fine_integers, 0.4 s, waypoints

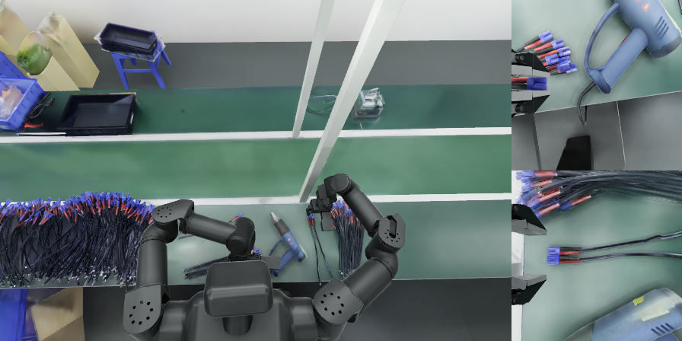R 420 -340 103, 0 0 -100, -2 100 0, 50. L 183 -42 114, -2 -17 -98, -99 14 0, 16. Camera 29 -38 1274, 47 -2 -88, -3 -100 1
41972,-34009,10341,303,-31397,-74,5036,18294,-4246,11448,19706,-22684,1737,1640

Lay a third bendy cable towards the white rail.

41991,-33996,10346,304,-31400,-73,5112,22239,-4298,10865,20231,-22309,1744,64
